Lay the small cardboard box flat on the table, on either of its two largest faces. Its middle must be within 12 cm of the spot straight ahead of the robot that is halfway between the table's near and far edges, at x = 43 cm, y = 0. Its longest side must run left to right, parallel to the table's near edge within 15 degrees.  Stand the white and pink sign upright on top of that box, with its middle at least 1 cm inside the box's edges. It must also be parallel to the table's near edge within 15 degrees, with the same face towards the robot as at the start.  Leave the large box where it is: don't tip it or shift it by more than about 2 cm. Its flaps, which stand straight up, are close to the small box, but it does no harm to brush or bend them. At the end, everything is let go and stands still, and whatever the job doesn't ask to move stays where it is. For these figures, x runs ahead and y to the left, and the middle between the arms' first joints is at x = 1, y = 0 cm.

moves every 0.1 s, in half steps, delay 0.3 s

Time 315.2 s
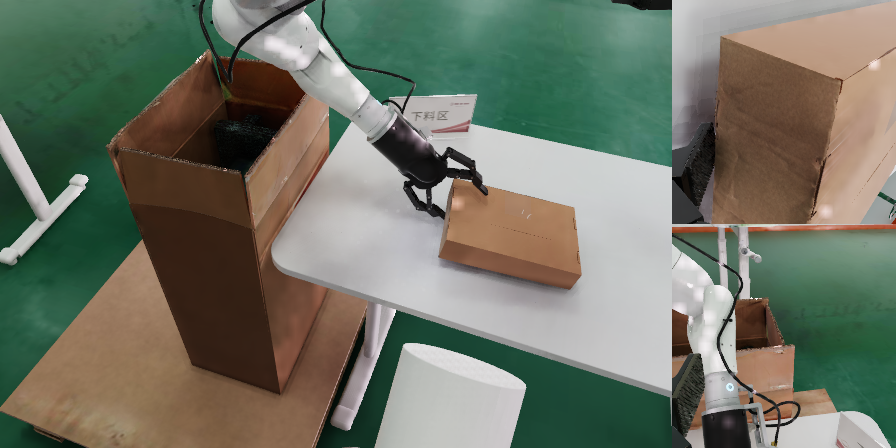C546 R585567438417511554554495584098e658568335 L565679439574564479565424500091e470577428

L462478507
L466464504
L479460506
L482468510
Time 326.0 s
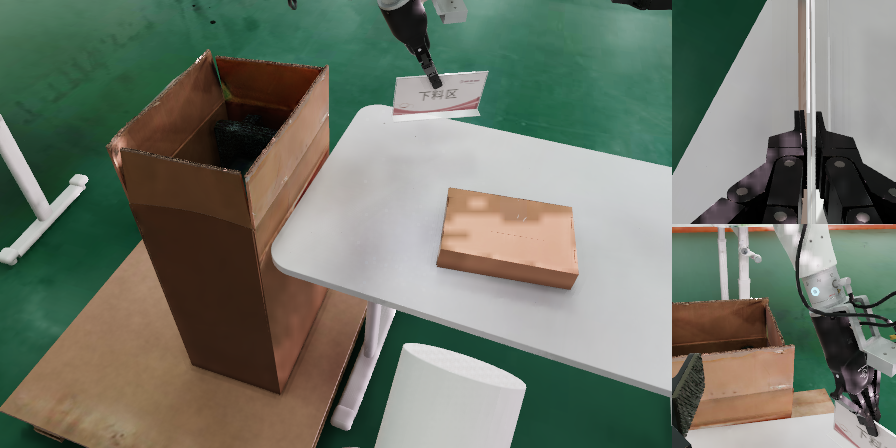C546 R585567438417511554554495584098e658568335 L554652508546587519515514402003e487548443

L517492458500510500497
L518490447498510501497
L517492451500510500497
L514494456500508500497
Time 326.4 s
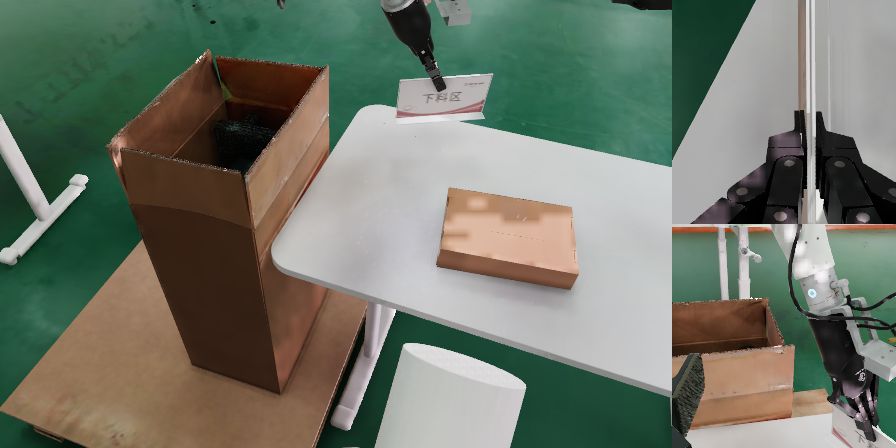C546 R585567438417511554554495584098e658568335 L556652504547587518513513402003e484547443

L518496447499508502497
L524494439498510501497
L516494462500508500497
L512498463500508500497
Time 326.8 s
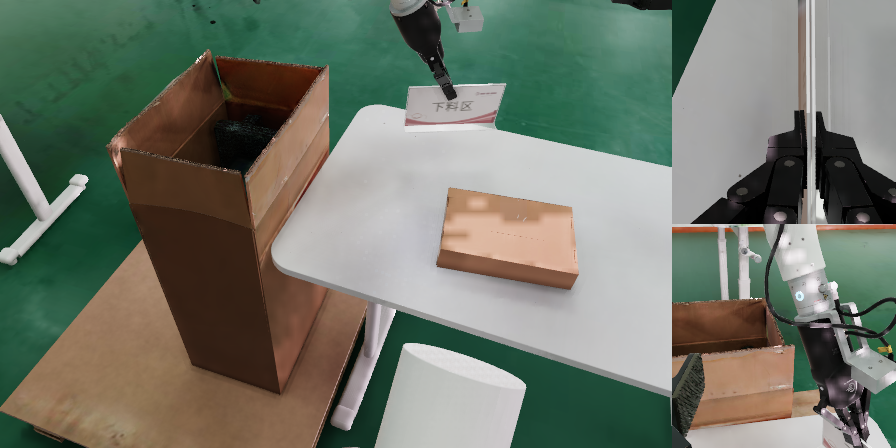C546 R585567438417511554554495584098e658568335 L561651491547587512506511401003e478545442

L520498448500510500497
L526498434498512501497
L516498462500508500497
L518498461500508500497
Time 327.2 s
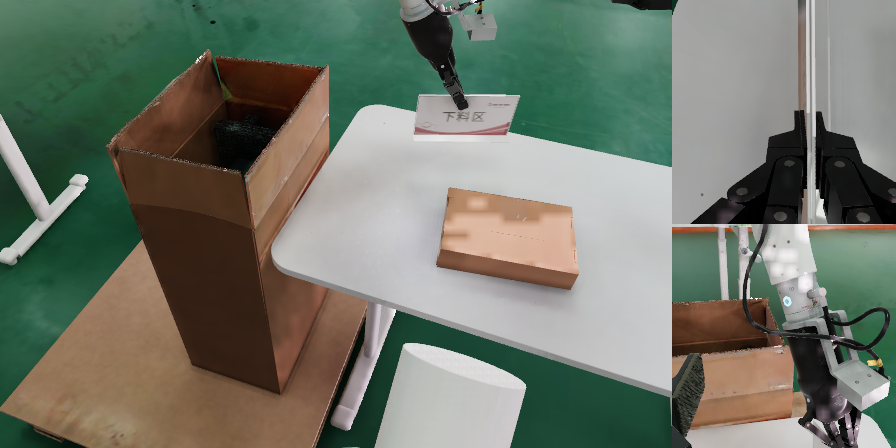C546 R585567438417511554554495584098e658568335 L566650479548587508498510400003e476543442

L522498448498508501497
L528498433498512501497
L519498459500510500497
L520500456500510500497
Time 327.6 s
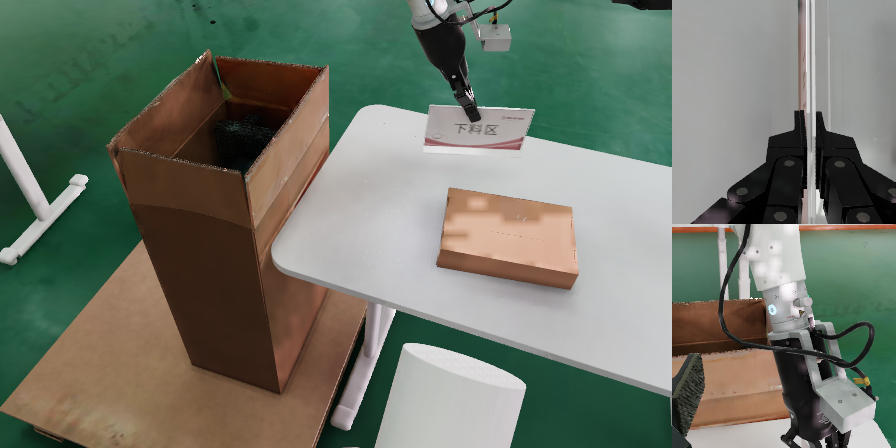C546 R585567438417511554554495584098e658568335 L569650471548587504493509401003e476542442

L523502445498512501497
L531502430496518501497
L520502456498510501497e513512502
L521506452498514501497e515516502
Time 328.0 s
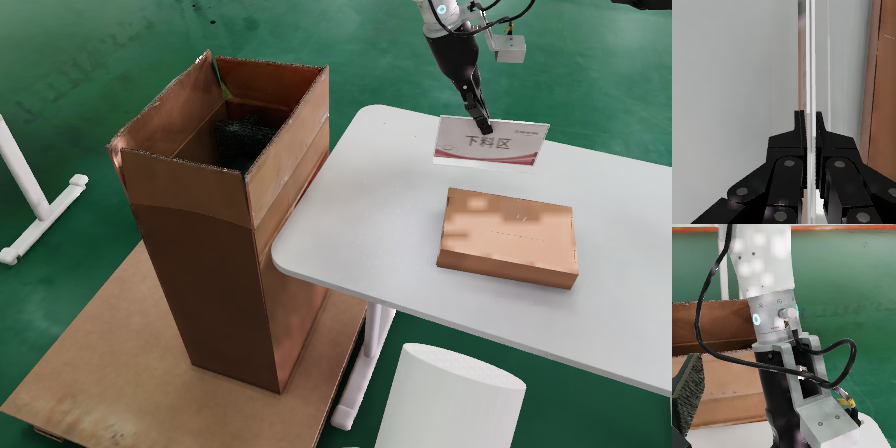C546 R585567438417511554554495584098e658568335 L574650458548588499484507401003e477541442

L521510446498518501497
L524510439496518499497
L519506453496514499497
L513512465496510501497
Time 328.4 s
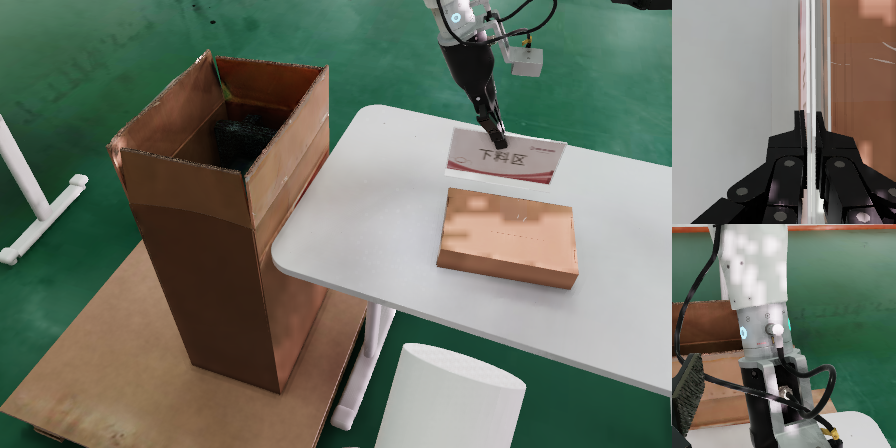C546 R585567438417511554554495584098e658568335 L578650450547588494476506403003e480543443

L513514473498508501497
L509516474498508501497
L507512481498506501497
L505512488
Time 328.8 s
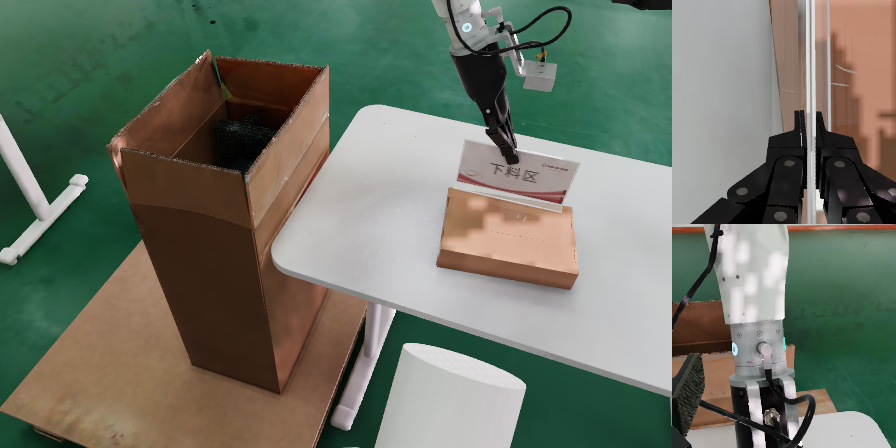C546 R585567438417511554554495584098e658568335 L581652441546588488467504406003e484545443

L503514491
L502516493
L503516495
L503516497
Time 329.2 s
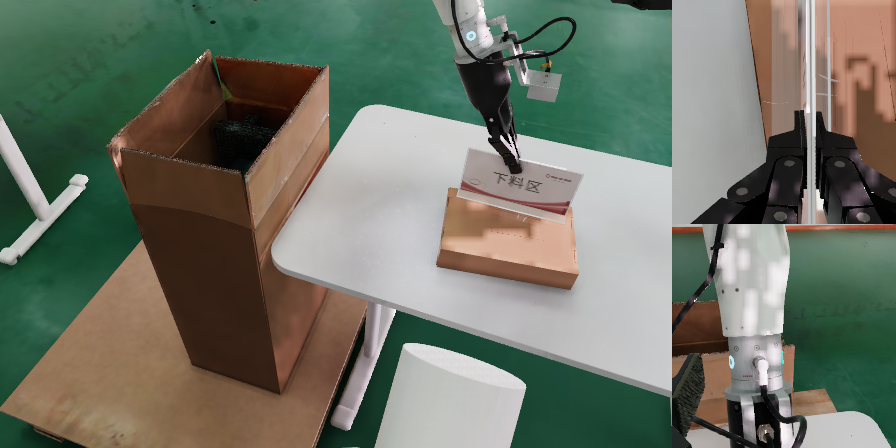C546 R585567438417511554554495584098e658568335 L582655438546588485464503407003e486547443

L502512499
L500506500
hold
hold
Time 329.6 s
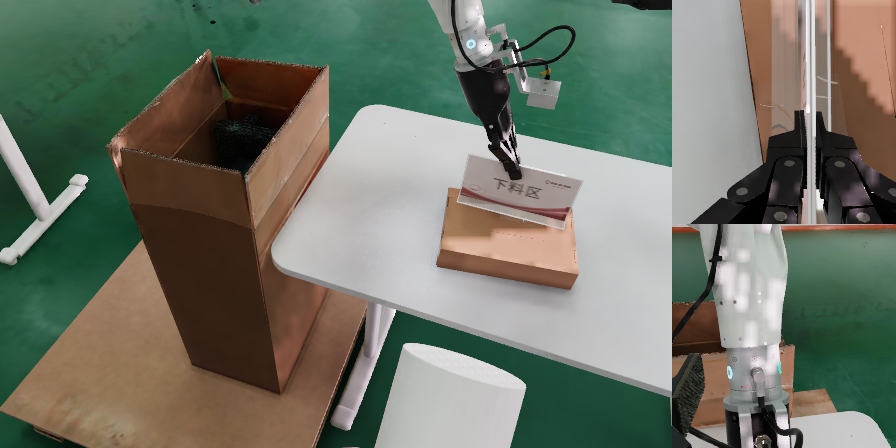C546 R585567438417511554554495584098e658568335 L583657437546588485464503407003e487548443

hold
L500502500500500500527
L500502500500500500527
L496492501500500500536
L492484502500502500521
L481466506500502500523
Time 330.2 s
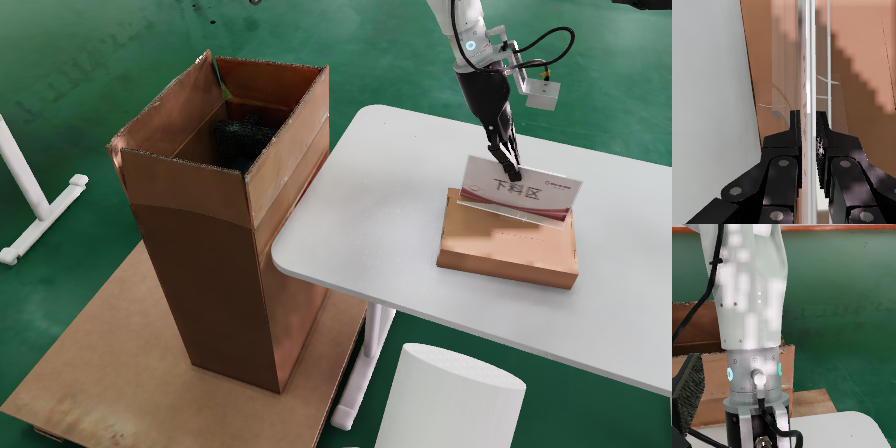C546 R585567438417511554554495584098e658568335 L583658437546588485464503407015e487549443

L476452509498500501514
L469434513498500501527
L465420515498500501521
L465416515498500501530
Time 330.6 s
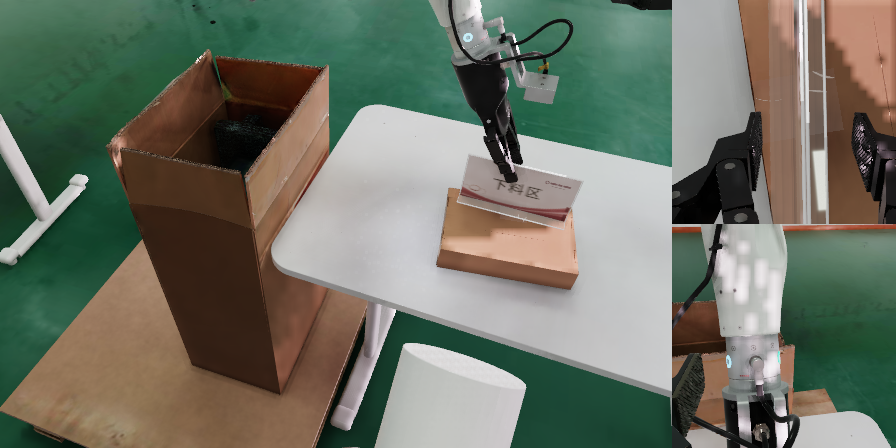C546 R585567438417511554554495584098e658568335 L580654438546588484463503407050e485546443

L466418512498500501520
L475440507498500501519
L485460506500500500509
L492482502500500500505
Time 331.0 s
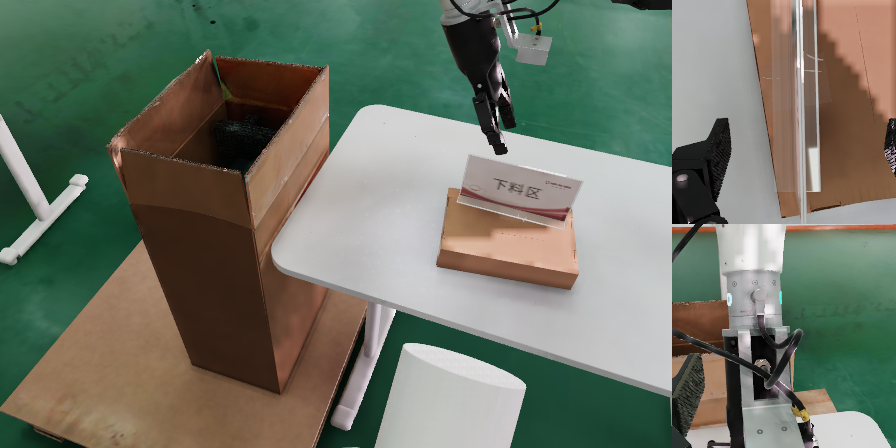C546 R585567438417511554554495584098e658568335 L574638440545588483462501407083e479537443

L496492501
L498498499
hold
hold
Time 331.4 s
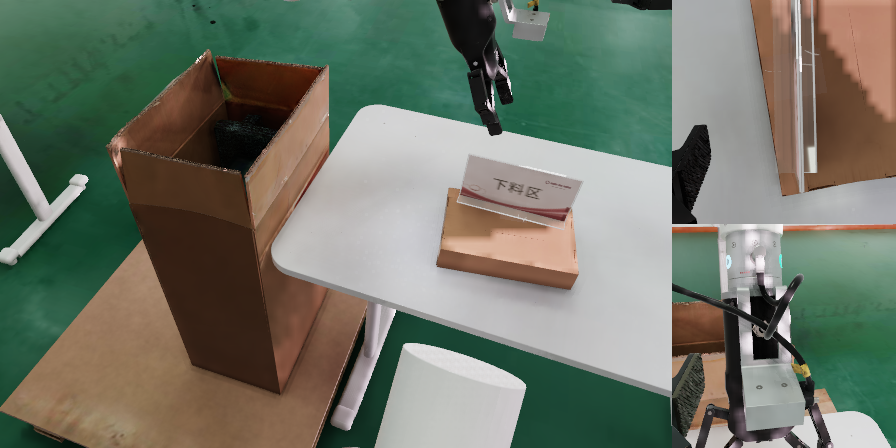C546 R585567438417511554554495584098e658568335 L572631441545588483463501407096e477533443

hold
hold
hold
hold
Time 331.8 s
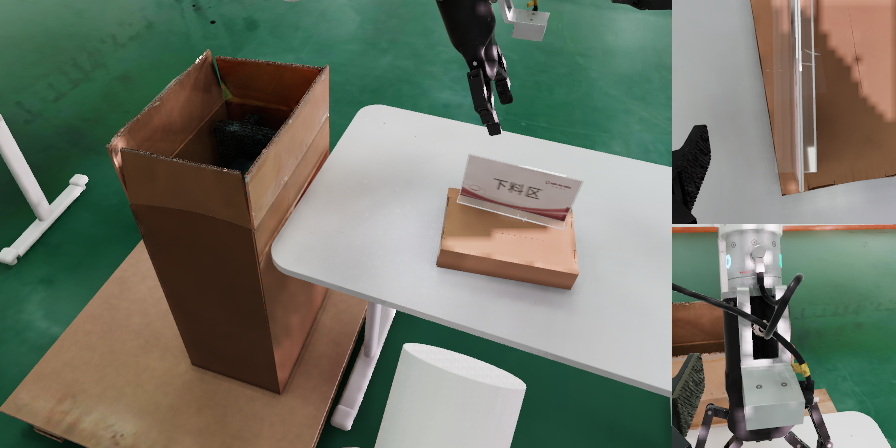C546 R585567438417511554554495584098e658568335 L571631441545588483463501407096e477533443

hold
hold
hold
hold
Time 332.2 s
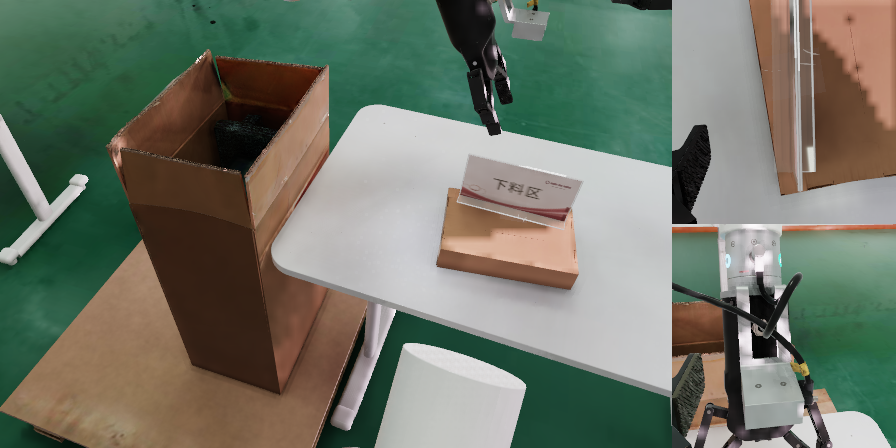C546 R585567438417511554554495584098e658568335 L571631441545588483462501407096e477533443

hold
hold
hold
hold
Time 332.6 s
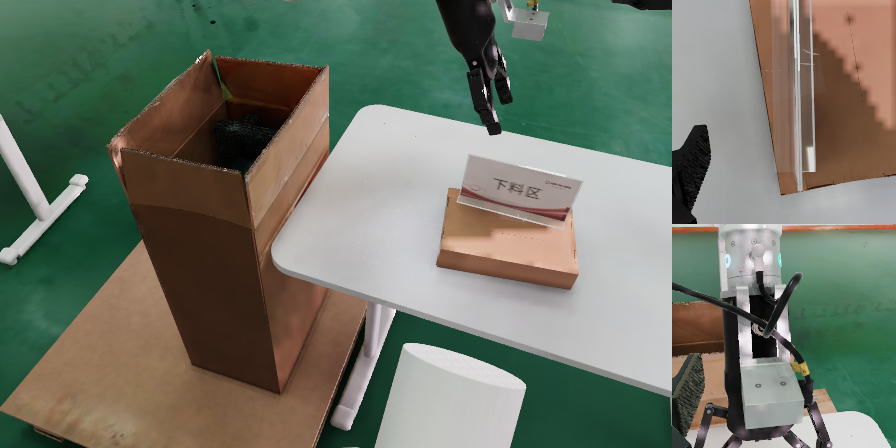C546 R585567438417511554554495584098e658568335 L571631441545588483462501407096e477533443

done
